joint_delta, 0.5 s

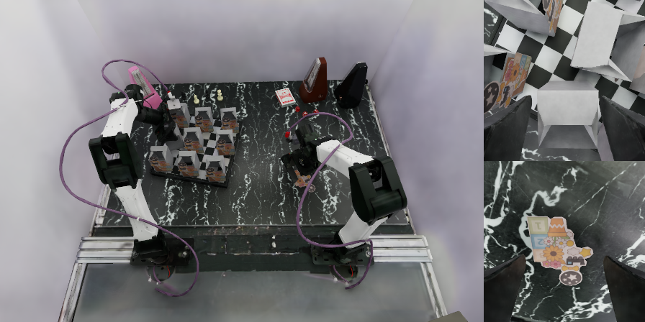R joints 19 97 56 -34 -2 -5, 290 -203 27, 24 11 -97, 41 -91 0, 88. L joints 10 122 106 -64 44 80, 450 291 114, 23 -66 -71, -95 -30 -3, 76. Camera -157 -3 956, 48 3 -88, 0 -100 -3

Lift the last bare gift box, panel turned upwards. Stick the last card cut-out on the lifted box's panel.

R502533495499501501501 L500521500496496501498
